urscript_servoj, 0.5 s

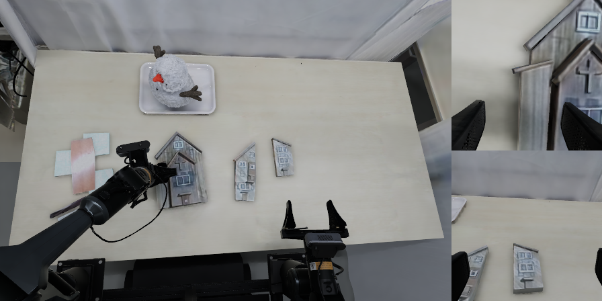R joints 0 1 1 -4 17 -2, 184 -308 210, 97 -3 -25, 0 -100 9, 100. L joints -39 98 -53 13 36 -56, 287 117 100, 27 -4 -96, 14 -99 8, 62. Camera 154 -1 871, 25 -13 -96, -1 -99 13
servoj([0.0009, 0.0256, 0.0098, -0.0654, 0.2930, -0.0295]) # right
rq_move(0) # right
servoj([-0.6852, 1.7076, -0.9203, 0.2200, 0.6300, -0.9793]) # left
rq_move(96) # left

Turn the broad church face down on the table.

servoj([-0.7089, 1.6813, -0.8597, 0.1751, 0.5496, -1.0226]) # left
rq_move(100) # left
